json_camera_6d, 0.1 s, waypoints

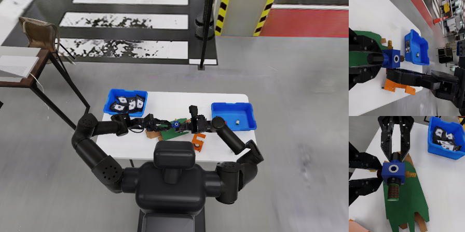R 23 99 1280, -53 23 82, 85 11 51, 17. L -35 69 1297, 88 9 46, 11 91 -39, 25. Camera 1323, -1 -50 -86
{"right": {"position": [0.023, 0.099, 1.280], "rotation": [-0.026, -0.967, 0.252, 0.850, 0.111, 0.515], "gripper": 0.017}, "left": {"position": [-0.035, 0.069, 1.297], "rotation": [0.455, -0.395, -0.798, 0.109, 0.914, -0.390], "gripper": 0.025}}

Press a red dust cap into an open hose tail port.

{"right": {"position": [0.024, 0.090, 1.282], "rotation": [-0.016, -0.966, 0.258, 0.853, 0.122, 0.508], "gripper": 0.000}, "left": {"position": [-0.033, 0.072, 1.295], "rotation": [0.452, -0.393, -0.801, 0.098, 0.914, -0.393], "gripper": 0.000}}
